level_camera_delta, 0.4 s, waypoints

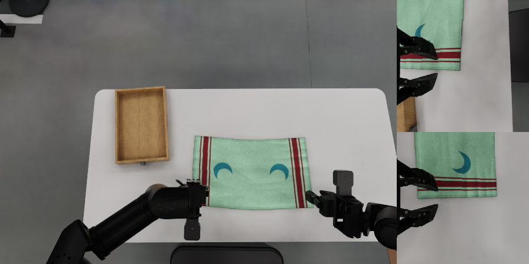R 426 1057 51, 0 94 33, 100 0 0, 35. L -14 1055 65, 1 99 16, -100 1 3, 35. Camera 1099, 0 97 26, 100 0 0

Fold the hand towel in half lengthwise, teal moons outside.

R498514512501497500501 L494515507501501500501
